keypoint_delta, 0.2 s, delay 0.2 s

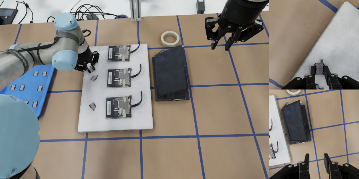R 232 419 329, 2 100 0, 99 -2 -15, 34. L -259 744 460, 0 100 0, 80 0 59, 24. Camera 778, -4 91 42, 100 5 0

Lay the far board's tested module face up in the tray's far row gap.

R500500500496500501504500499 L500484500480500486519500514
